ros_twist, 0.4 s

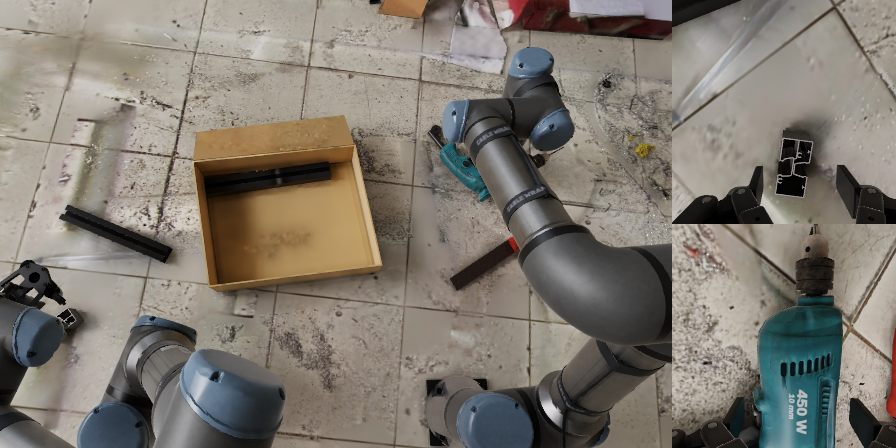R 552 -458 54, -31 -15 -94, -84 -41 35, 88. L 208 522 93, 0 0 -100, -67 -74 0, 65. Camera 151 2 1069, 25 -6 -97, -1 -100 6

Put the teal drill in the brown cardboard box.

right_twist: {linear: {x: -0.012, y: -0.007, z: -0.036}, angular: {x: 0.00, y: 0.00, z: 0.00}}
right_gripper: {position: 0.088}
left_twist: {linear: {x: 0.000, y: 0.000, z: 0.000}, angular: {x: 0.00, y: 0.00, z: 0.00}}
left_gripper: {position: 0.065}
